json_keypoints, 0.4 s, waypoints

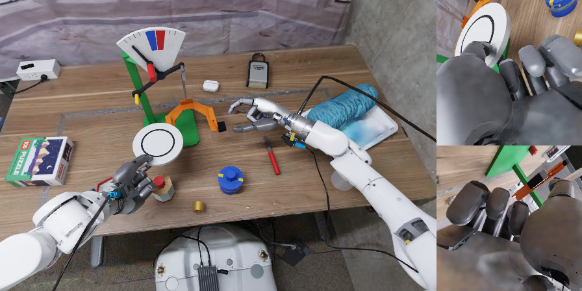R 543 -112 151, -9 90 -42, -100 -10 0, 49, tips -49 -136 237, -47 -197 238, -14 -136 142, 7 -136 145, 23 -142 130. L 431 132 181, 72 -69 -12, -8 8 -99, 6, tips -32 156 226, -33 173 228, -12 139 144, 10 141 147, 28 145 133. Camera 98 -4 788, 50 -7 -86, -13 -99 0
{"right": {"points": [553.4, -220.0, 201.5, 577.4, -108.2, 151.2, 508.3, -114.8, 151.4], "thumb": [-48.7, -136.0, 237.5], "index": [-47.4, -197.4, 238.3], "middle": [-14.3, -136.2, 141.9], "ring": [7.4, -135.8, 145.2], "little": [23.1, -141.6, 129.7]}, "left": {"points": [345.3, 214.4, 194.9, 430.3, 133.2, 167.7, 432.5, 131.0, 194.1], "thumb": [-31.6, 155.6, 225.6], "index": [-32.9, 172.7, 227.5], "middle": [-12.2, 138.8, 144.4], "ring": [10.1, 140.6, 147.0], "little": [28.4, 144.6, 133.1]}}

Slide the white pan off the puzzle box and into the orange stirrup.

{"right": {"points": [553.4, -220.1, 201.6, 577.1, -108.3, 151.3, 508.7, -114.8, 151.4]}, "left": {"points": [349.2, 162.5, 191.3, 430.3, 76.7, 167.8, 431.9, 75.0, 187.7], "thumb": [-31.6, 155.4, 225.6], "index": [-32.8, 172.3, 227.4]}}
